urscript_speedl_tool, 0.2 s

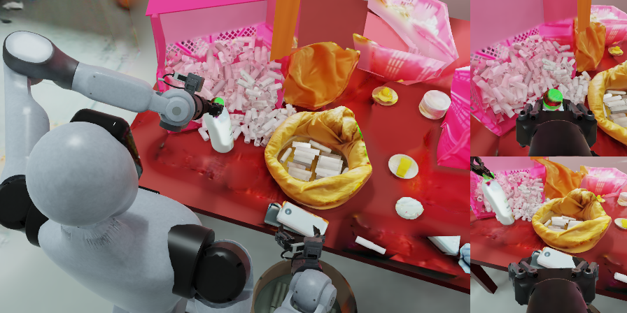R 187 1130 521, 4 57 82, 100 2 -6, 90. L -54 1029 891, 32 70 64, 90 -1 -44, 41. Camera 1275, 0 83 56, 100 -1 0

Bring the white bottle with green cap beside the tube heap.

speedl(in_tool([0.000, 0.000, 0.000, 0.00, 0.00, 0.00]), a=5) # right
rq_move(0) # right
speedl(in_tool([-0.014, 0.006, 0.014, 0.01, 0.00, -0.01]), a=5) # left
rq_move(255) # left
